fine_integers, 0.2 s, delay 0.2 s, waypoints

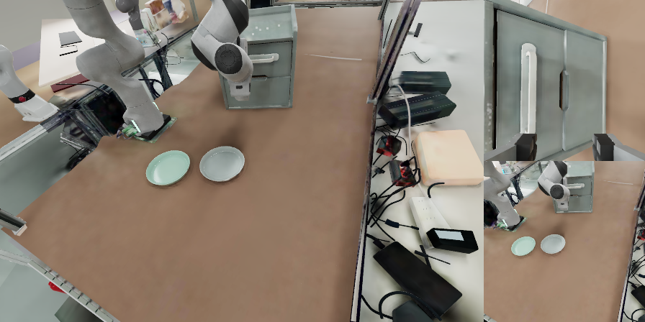R 502 143 275, -26 80 -54, 17 -52 -84, 43. Camera 855 -542 645, -36 56 -75, 90 41 -12
50210,14330,27453,-21251,-3395,1876,4315

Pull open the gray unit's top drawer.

50509,17990,30253,-19983,-2649,1699,4331
